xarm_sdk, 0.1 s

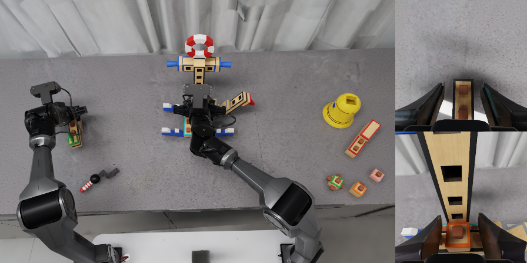R 467 -8 125, 86 -1 -51, -3 -100 -4, 49. L 451 437 61, 49 14 -86, 28 -96 0, 51. Camera -6 -8 888, 42 1 -91, -2 -100 -2
right.set_servo_cartesian([466.6, -7.8, 125.4, -175.5, -59.3, -5.7])
right.set_gripper_position(422)
left.set_servo_cartesian([451.3, 437.2, 61.4, -179.8, -30.4, 15.9])
left.set_gripper_position(432)

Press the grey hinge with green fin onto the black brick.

right.set_servo_cartesian([476.5, -5.0, 122.5, -175.1, -59.7, -5.5])
right.set_gripper_position(420)
left.set_servo_cartesian([452.3, 438.0, 51.7, -179.4, -29.9, 15.8])
left.set_gripper_position(428)
